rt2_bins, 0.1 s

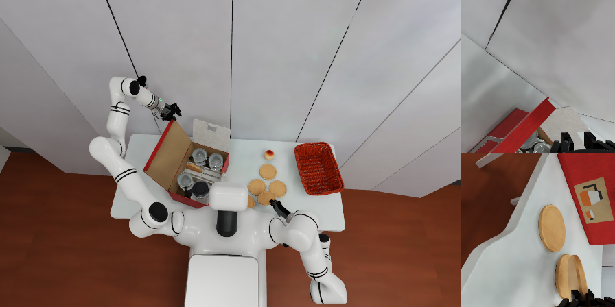R 215 -206 81, 65 53 -54, 46 30 84, 7. L 483 258 391, 31 -30 -90, 52 -75 42, 22. Camera -180 -20 1355, 46 3 -89, 7 -100 1

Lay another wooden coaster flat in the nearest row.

0 126 127 124 125 124 127 255 128 128 128 128 128 128 164
